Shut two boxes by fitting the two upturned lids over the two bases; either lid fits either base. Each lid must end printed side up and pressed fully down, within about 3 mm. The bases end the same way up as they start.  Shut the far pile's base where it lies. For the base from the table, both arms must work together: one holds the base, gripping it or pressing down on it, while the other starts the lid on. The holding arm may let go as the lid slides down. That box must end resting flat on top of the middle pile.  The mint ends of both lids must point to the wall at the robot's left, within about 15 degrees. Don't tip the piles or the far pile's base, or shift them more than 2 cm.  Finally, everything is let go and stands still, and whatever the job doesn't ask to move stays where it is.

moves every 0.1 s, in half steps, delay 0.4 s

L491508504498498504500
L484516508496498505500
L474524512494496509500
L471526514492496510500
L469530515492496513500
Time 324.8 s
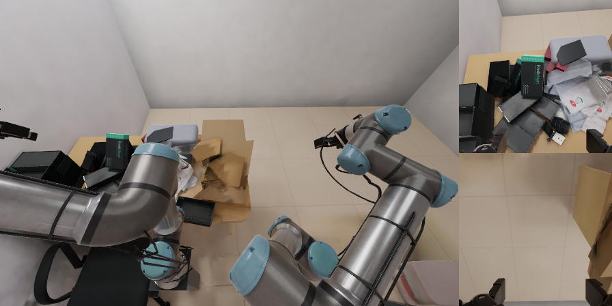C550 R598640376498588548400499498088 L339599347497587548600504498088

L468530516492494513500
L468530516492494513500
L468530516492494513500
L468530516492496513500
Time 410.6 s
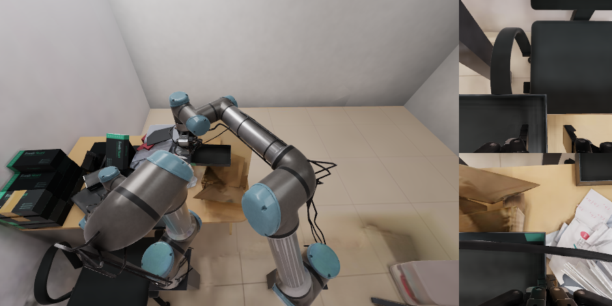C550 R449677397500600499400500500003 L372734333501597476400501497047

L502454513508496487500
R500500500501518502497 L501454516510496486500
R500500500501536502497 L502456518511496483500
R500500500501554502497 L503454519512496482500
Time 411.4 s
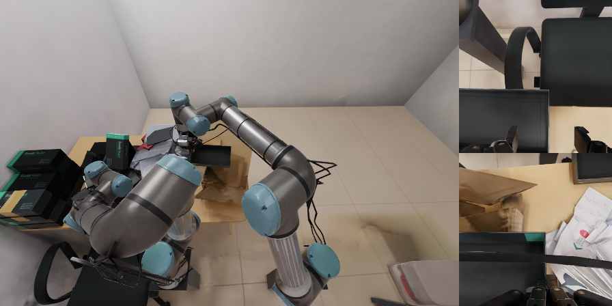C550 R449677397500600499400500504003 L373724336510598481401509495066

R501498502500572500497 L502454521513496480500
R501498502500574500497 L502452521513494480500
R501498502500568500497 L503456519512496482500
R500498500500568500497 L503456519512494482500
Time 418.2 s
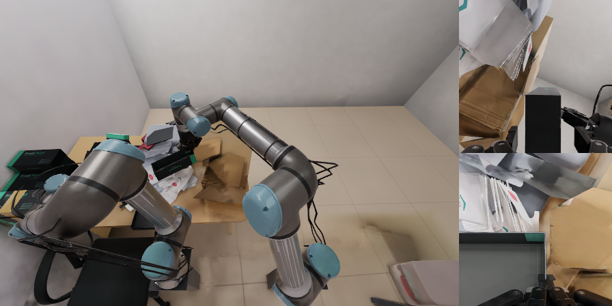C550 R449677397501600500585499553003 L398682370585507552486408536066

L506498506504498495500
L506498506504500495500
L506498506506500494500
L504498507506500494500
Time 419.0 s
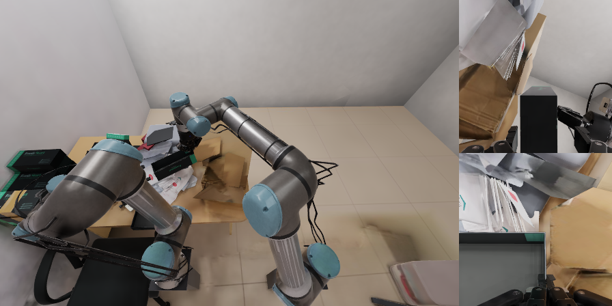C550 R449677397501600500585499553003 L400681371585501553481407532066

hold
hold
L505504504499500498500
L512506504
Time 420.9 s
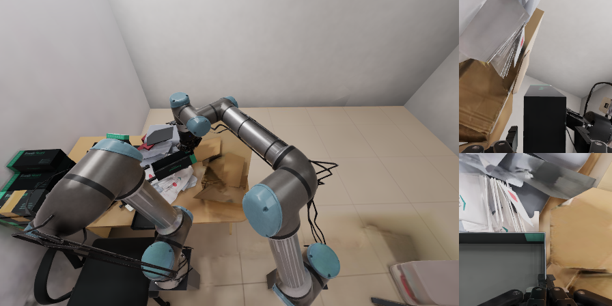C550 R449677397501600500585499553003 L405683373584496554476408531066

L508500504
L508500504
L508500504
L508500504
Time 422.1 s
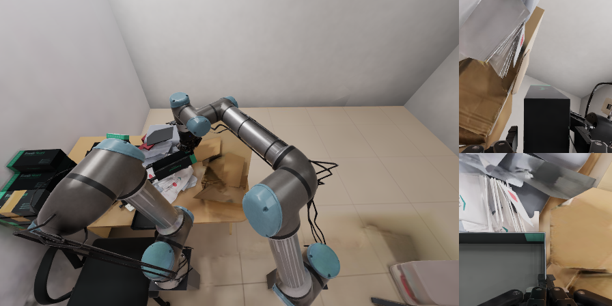C550 R449677397501600500585499553003 L408683374584495554475408531066

L500500500500500500460
L500500500500500500460
L498500501499500498460
hold
L500500500499500498460
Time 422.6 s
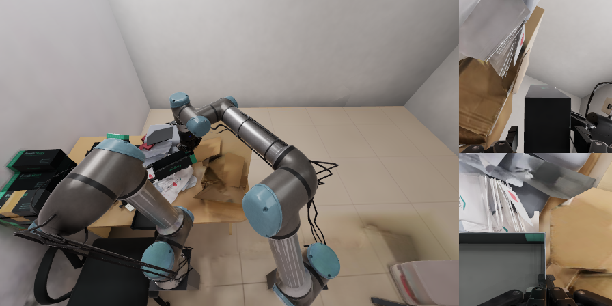C550 R449677397501600500585499553003 L408683374584495554475408531066

L500500500500500500460
L500500500500500500460
L500500500500500500460
hold
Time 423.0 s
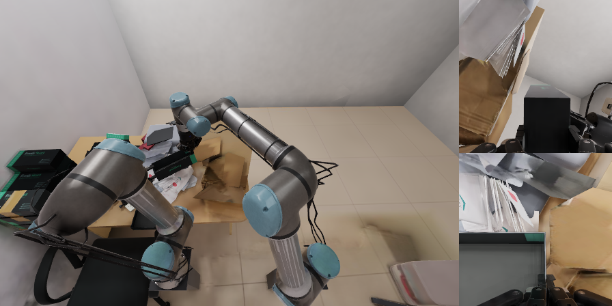C550 R449677397501600500585499553003 L408683374584495554475408531049

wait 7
R500500500498500501515
R500500500498500501515
R500500500500500500515
R500500500500500500515
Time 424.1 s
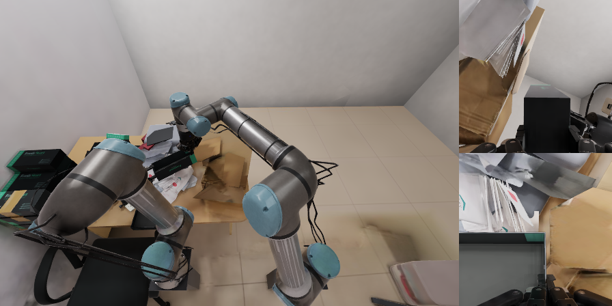C550 R449677397501600500585499553003 L408683374584495554475408531049

R501498502500500500507
hold
hold
hold
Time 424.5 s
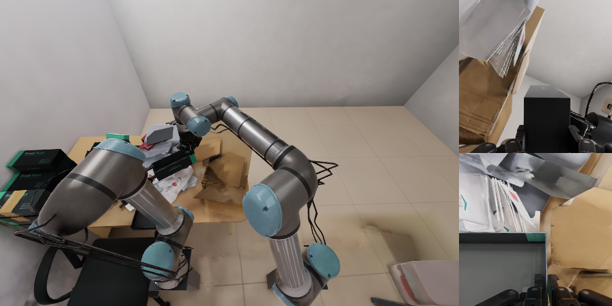C550 R449677397500600500585500553014 L408683374584495554475408531049

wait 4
R500490500
R500478500
R500466500
R500460500
R500456500
R500454500
R500452500
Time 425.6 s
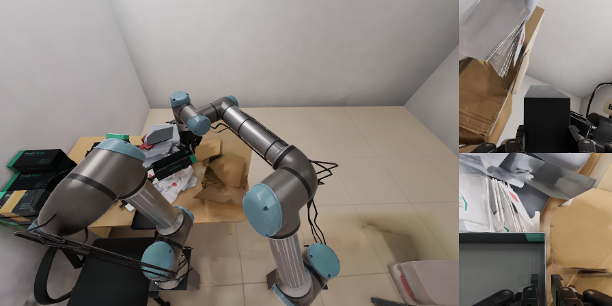C550 R449676397500600500585500553018 L408683374584495554475408531049

R499458498
R499470498 L490502495500504500490
R499482498 L478504488500506500490
R499490498 L469508482500510500490
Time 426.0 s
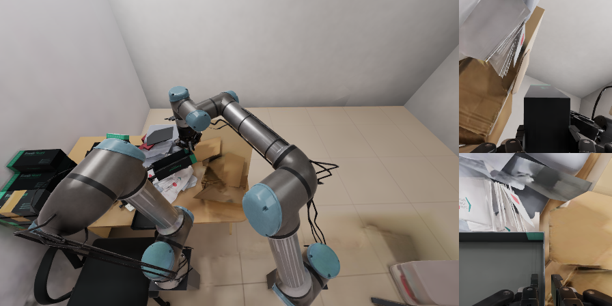C550 R449670397500600500585500553018 L408683374584495554475408531049

R499496498 L462508479500512500490
L459510477500514500490
L457510475500514500490
L457510475500514500490
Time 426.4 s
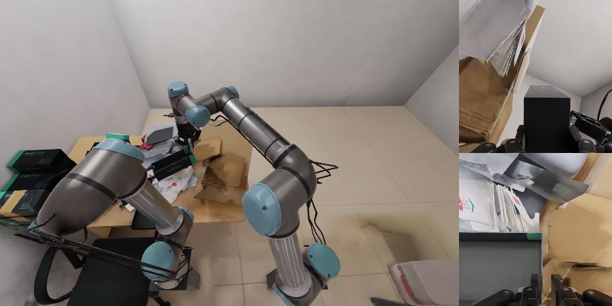C550 R449666397500600500585500553018 L408683374585495553475408531049

L462510479500512500490
L462510479500512500490
L462510479500512500490
L460510479500512500490
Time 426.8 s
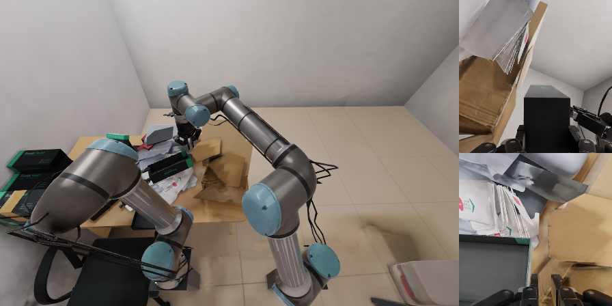C550 R449666397500600500585500553018 L403684371587495549477408532049

L459510477500514500490
L457510475500514500490
L457510475499514498490
L457510475499514498490
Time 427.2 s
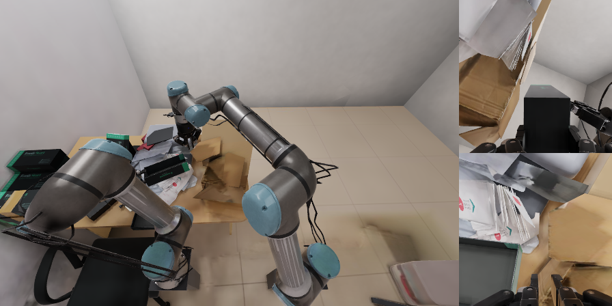C550 R449666397500600500585500553018 L399685369590495544479408533049

L462508479500512500490
R501500502500488500500 L462508479500512500490
R501500502500474500500 L462510479500512500490
R501500502500462500500 L461510478500512500490
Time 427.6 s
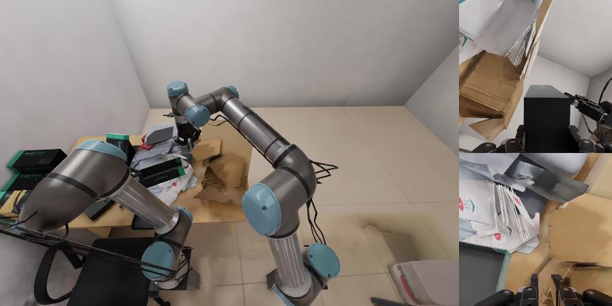C550 R449666397500600500585500553018 L393686366592495538481408535049

R501500502500454500500 L459510477500514500490
R500498500500450500500 L457510475500514500490
R500498500500450500500 L457510475500514500490
R500498500500448500500 L456510474500514500490
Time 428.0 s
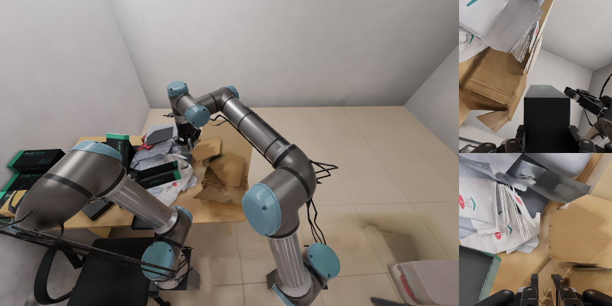C550 R449666397500600500583500556018 L389687363594495533483408536049

R501498502500456500500 L462510479500512500490
R501498502500456500500 L462510479500512500490
R501498502500456500500 L462510479500512500490
R501498502500452500500 L460510479500514500490
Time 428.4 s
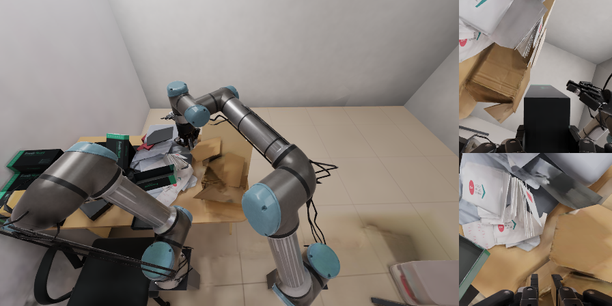C550 R449666397500600499570500572018 L384689360596495527485408536049

R501498502501450502500 L459510477500514500490
R501498502501448502500 L457510475500514500490
R501498502501448502500 L457510475500514500490
R501498502500448500500 L456510474500514500490
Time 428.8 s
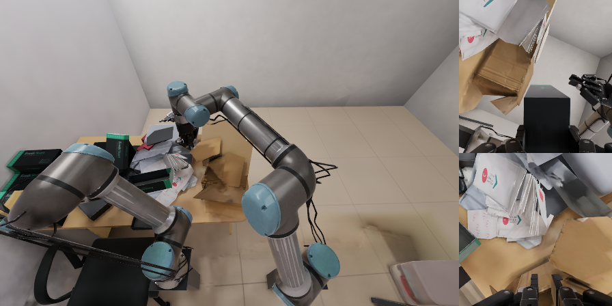C550 R449666397500600499555500584018 L380690357597495522487408537049

R500496500500456500500 L462510479500512500490
R502494499500422500500 L473508484455510494490
R500494500500388500500 L482506490410510487490
R500498500500352500500 L490502495368508484490
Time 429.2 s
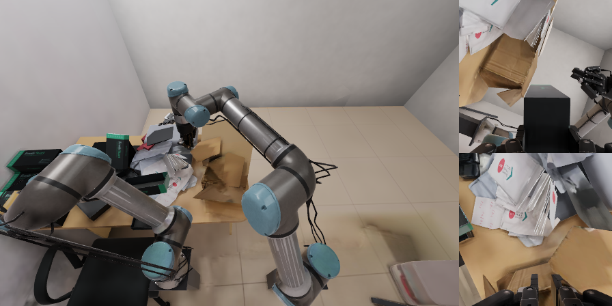C550 R449667397500600499536501593018 L375691355599495516489408538049

R501498502500330500500 L494502499341508480490
R500498500501316502500 L497500499325510478490
R500498500501310502500 L497500499320510477490
R500498500501350502500 L500500500315510477490
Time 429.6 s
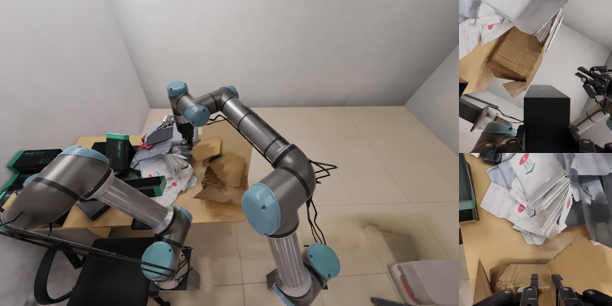C550 R449666397500600499506501600018 L371692353599495512489415552049

R500498500501390502500 L500500500310510476490
R500498500500430500500 L500502500305510477490
R502496499500462500500 L500502500303510476490
R502496499500482500500 L500502500298510477490
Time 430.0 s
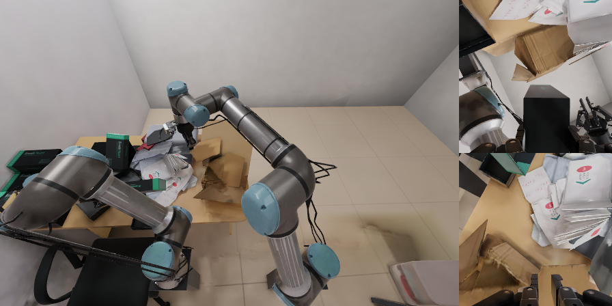C550 R449666397500600499441501581018 L371692352599495512487467594049

R500496500500492500500 L500502500293510476490
R492502496498494501500 L500508493330508482490
R483510492498494504500 L499514484369506490490
R472516487496492505500 L499520477407506496490
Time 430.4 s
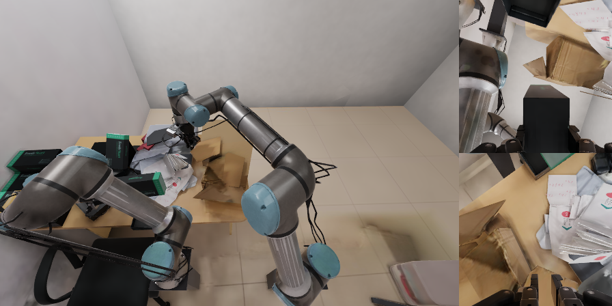C550 R449666397500600499416500554018 L371692352599495512491537592049

R466522484494492506500 L499524469442504502490
R463526484493492504500 L498524468466504506490
R462526482493490504500 L500526467477504508490
R462526482492490505500 L500526467484504508490
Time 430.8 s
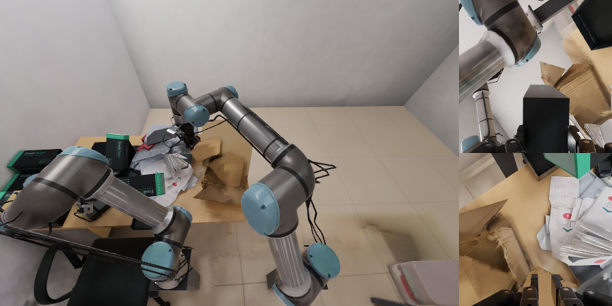C550 R449667397500600499414500551018 L371693352599496512498587550049

R462524482493490507500 L500526467487504509490
R462524482493490507500 L500526467487504509490
R460524483493490507500 L499526465487504509490
R460526483493490507500 L499526465487502509490
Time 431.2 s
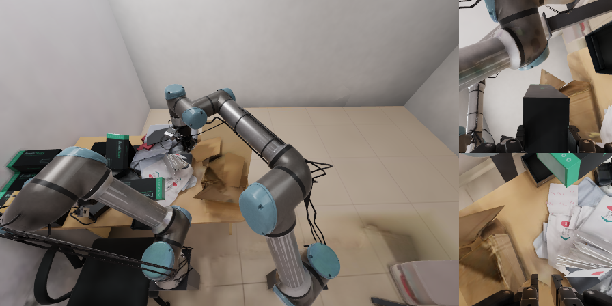C550 R445669395498600497413500549018 L371695348599499510498594533049

R460526483492492505500 L499526465487502509490
R460526483492492505500 L500526467487502509490
R459526481493492504500 L500526467488504508490
R461524480493490504500 L500526467489504509490
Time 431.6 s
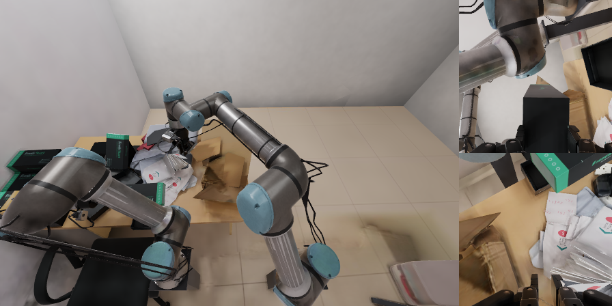C550 R440673393495600493411499545018 L370699344600504508494596527049

R461524480493490507500 L500526467489504509490
R471518485494492506500 L500520474491502508490
R470518486494492506500 L502520477492502505490
R470520486494492506500 L503520479493502504490
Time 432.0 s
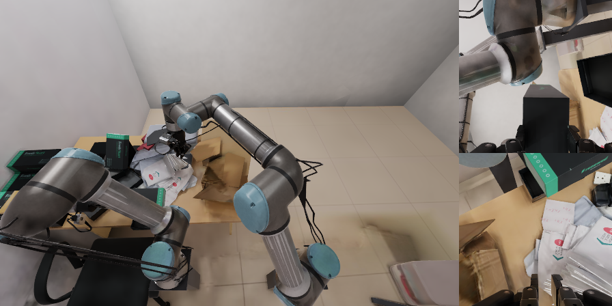C550 R435676391493599489409498542018 L370702340599507507491597522049

R467522486493492504500 L504520481493502504490
R463522484493492504500 L504522481494502506490
R462524482493492504500 L504522481494502506490
R462524482492490505500 L504524481494502506490
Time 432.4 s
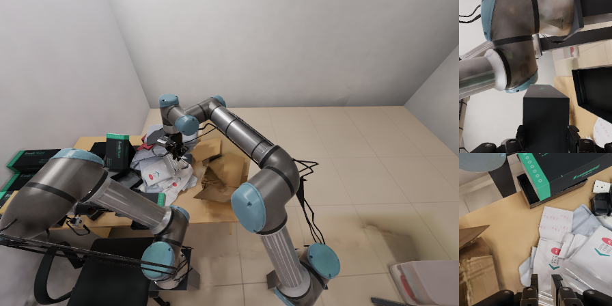C550 R432679389492599487408497539018 L370704337599511505489598518049

R462524482493490507500 L504524481494502506490
R462526482493490507500 L504524481494502506490
R462526482493490507500 L506522484
R460526483493490507500 L507522488
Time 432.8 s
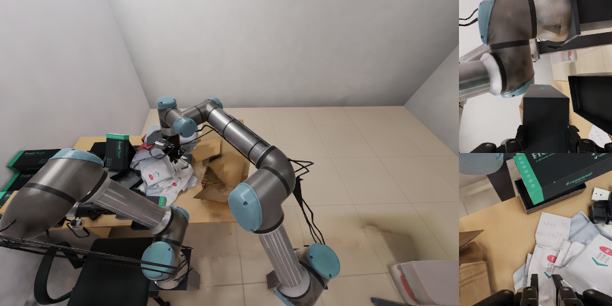C550 R427682387490598483407497535018 L371707334599513504487598516049

R460524483493490507500 L509520492501502502490
R460524483492492505500 L508520495
R461524480492492505500 L509520496
R461526480492492505500 L509522496
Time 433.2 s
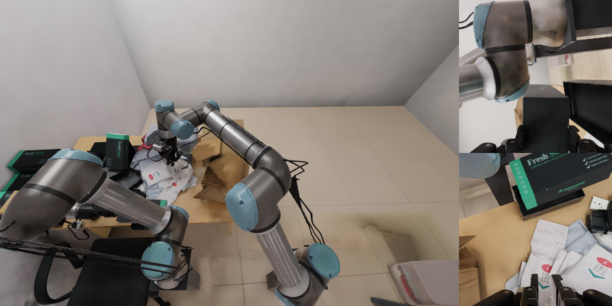C550 R423685385488597480405495532018 L371710332599515503485598514049

R461526480492490505500 L511522498
R462526482494490506500 L511522498503500501490
R464526481494490506500 L508516497
R464526481494490506500 L506512498
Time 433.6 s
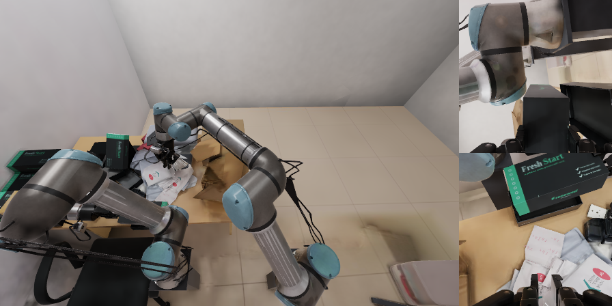C550 R419688383487596477404494529018 L372712331599516502484598514049

R462526479494492506500 L503508498
R462526479492492505500 L502504499
R462526479492492505500
R462526479492492505500
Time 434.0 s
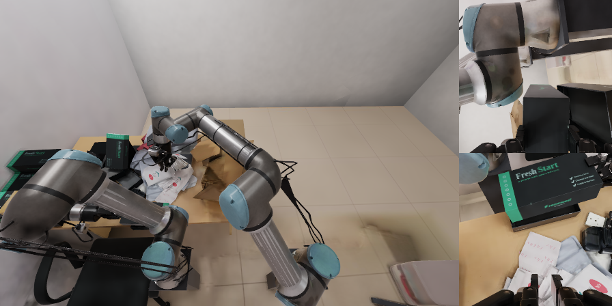C550 R413692380486595473403492525018 L373715331599516502484598515049

R464526478492490505500
R465526480494490506500
R467526479494492506500
R466528477494492506500
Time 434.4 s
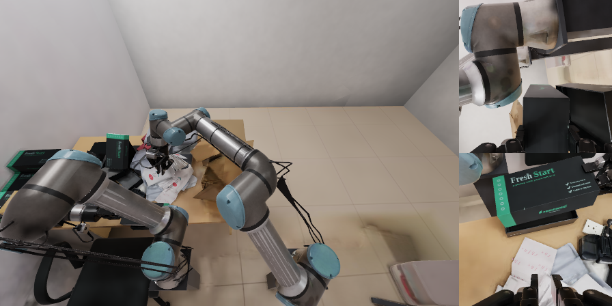C550 R409695378484594469403491522018 L374715331599516502484597515049

R466528477494492506500
R466528477493492504500
R466528477493492504500
R467528476493492504500
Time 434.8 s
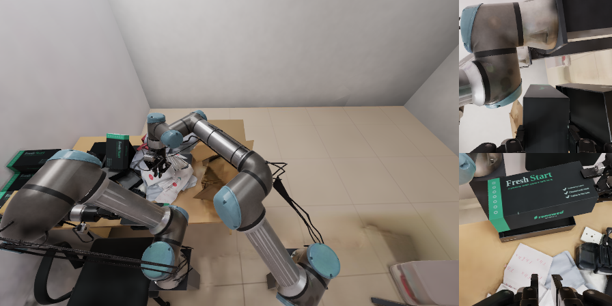C550 R405699375484593466402489518018 L374715331599516502484597515049

R467528476493492504500
R469528475493492504500
R469528475494492506500
R469528475494492506500
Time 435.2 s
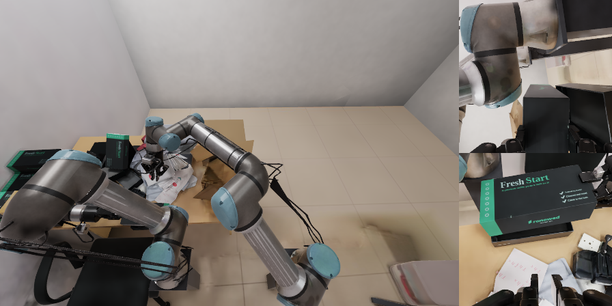C550 R401702373483592464402488516018 L374715331599516502484597515049

R471528474494492506500
R471530474494494506500
R471530474493494504500
R471530474495494503500
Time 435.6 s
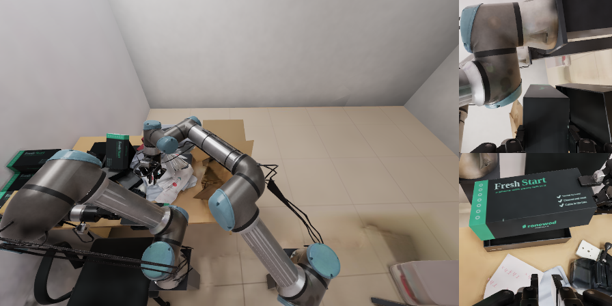C550 R397706369482590460402486513018 L374715331599516502484597515049

R471530474495494503500
R471528474495492503500
R471530474493492504500
R471530474494492506500
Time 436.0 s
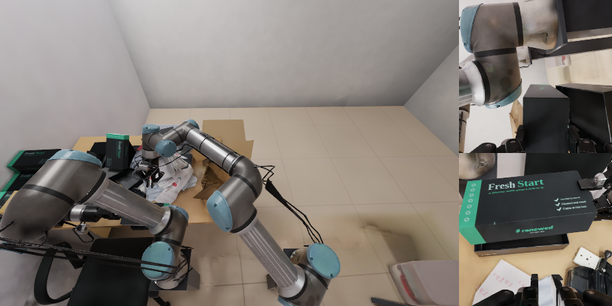C550 R394710366482589457402484510018 L374715331599516502484597515049

R472530473494494506500
R472530473494494506500
R471530474496494505500
R472530473495494503500
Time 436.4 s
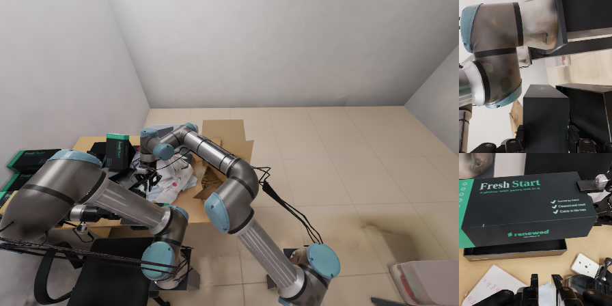C550 R390713363482587455402483508018 L374715331599516502484597515049

R471530474495492503500
R471528474495492503500
R479522478495494503500
R480520480495496503500
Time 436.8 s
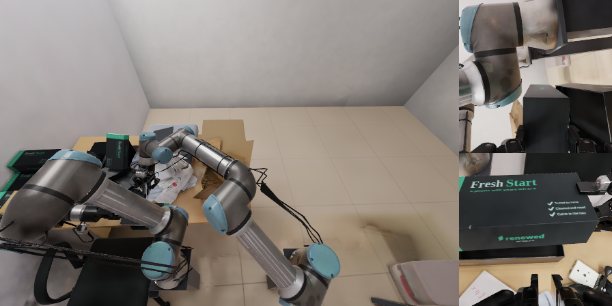C550 R387717360481586452402481505018 L374715331599516502484597515049

R481520482495496503500
R481520482497496502500
R481518482497496502500
R483518482498496504500
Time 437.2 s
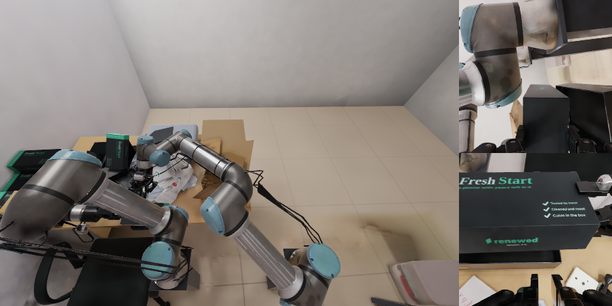C550 R384721357481585450402480503018 L374715331599516502484597515049

R485516484
R486514485498496504500
R487514487
R488514489
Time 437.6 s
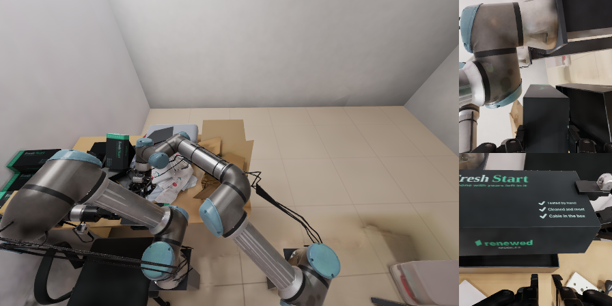C550 R382723355481584449402479502018 L374715331599516502484597515049

R488510489497496502500
R489510490
R492508491
R492508491
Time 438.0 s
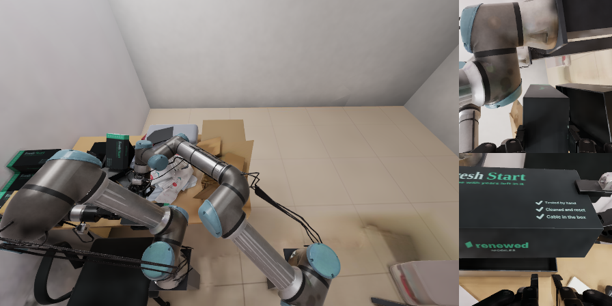C550 R380725353481583448402478501018 L374715331599516502484597515049

R493506493
R493506493
R494504494
R494504494498498501500
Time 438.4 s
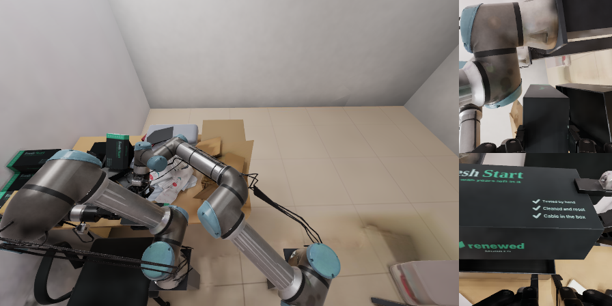C550 R379727352481582446403477500018 L374715331599516502484597515049

R494504494
R494504494
R494504494
R495504496
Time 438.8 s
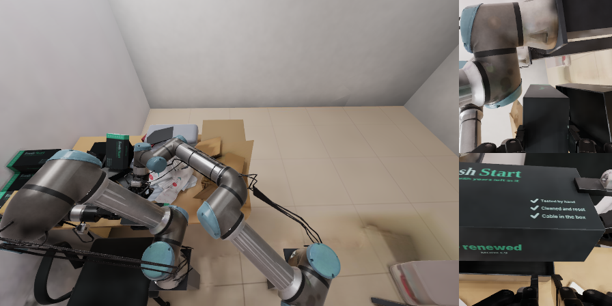C550 R378727351481582446403477499018 L374715331599516502484597515049

R495504496
R495504496498498501500
R495504496
R495504496
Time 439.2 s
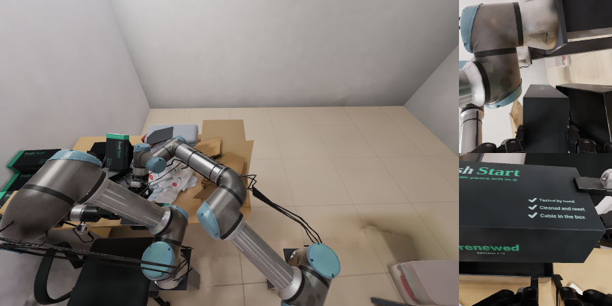C550 R378728350481582446403477499018 L374715331599516502484597515049

R495502496
R496502498
hold
hold
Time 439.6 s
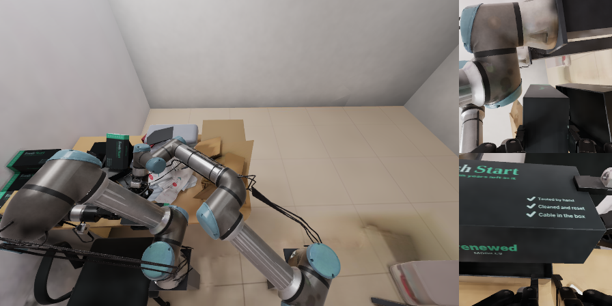C550 R377729350481581445403477498018 L374715331599516502484597515049

hold
hold
hold
R501502494500500500482
